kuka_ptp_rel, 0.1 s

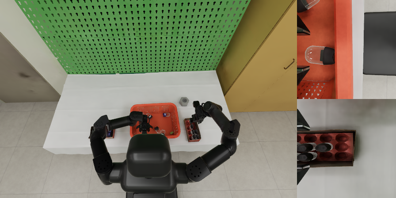R joints -90 -60 107 -77 -132 68 -36, 437 -386 157, 1 -1 -100, 5 -100 1, 54. L joints -69 29 -98 -92 -25 -20 -75, 386 54 89, -1 4 -100, -4 100 4, 52. Camera -89 -21 1403, 53 3 -85, 1 -100 -2

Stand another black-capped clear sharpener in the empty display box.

R: GRIP(54.6)
L: PTP_REL {A1 0.81, A2 -1.68, A3 0.75, A4 0.31, A5 0.47, A6 4.78, A7 -0.81}
L: GRIP(54.1)
